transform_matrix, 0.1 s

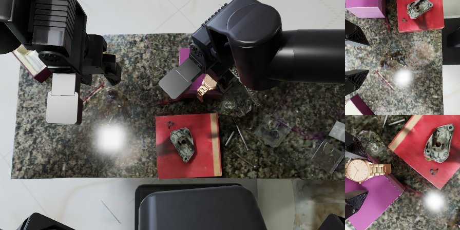R 392 -48 91, -1 -2 -100, 74 68 -2, 57. L 356 186 216, 0 0 -100, 3 100 0, 43. Camera 152 8 886, 19 4 -98, 0 -100 -4
right matrix: -0.677 0.736 -0.008 0.392 0.736 0.677 -0.015 -0.048 -0.006 -0.016 -1.000 0.091; gripper: 0.057
left matrix: -0.999 0.033 0.000 0.356 0.033 0.999 -0.002 0.186 0.000 -0.003 -1.000 0.216; gripper: 0.043

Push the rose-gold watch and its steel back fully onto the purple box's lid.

right matrix: -0.678 0.735 0.000 0.400 0.735 0.678 -0.010 -0.040 -0.007 -0.006 -1.000 0.090; gripper: 0.056
left matrix: -0.999 0.034 0.000 0.356 0.034 0.999 -0.002 0.186 0.000 -0.002 -1.000 0.216; gripper: 0.044
